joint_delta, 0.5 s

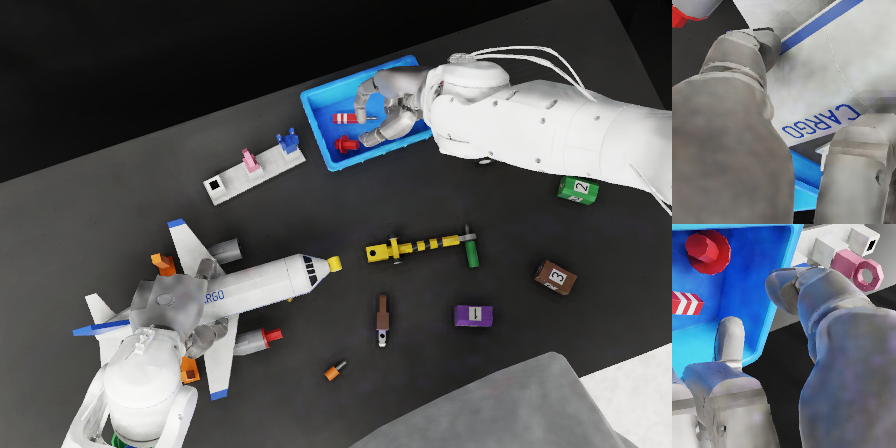R joints 97 -25 -41 64 -33 -3 -10, 556 -95 92, -15 54 -83, -89 30 35, 26, tips -41 -82 195, -38 -113 194, -19 -80 96, 0 -82 92, 20 -87 81. L joints 19 -58 53 111 -127 26 -12, 387 198 92, -1 -14 -99, 100 -5 0, 53, tips -48 71 199, -48 136 200, -17 78 100, 1 80 93, 21 83 84. Camera 256 60 998, 19 -7 -98, -35 -94 0

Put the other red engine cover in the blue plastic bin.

R556450480601495469480503t500499500i500501500 L500500500500500500500457t500500500i500500500
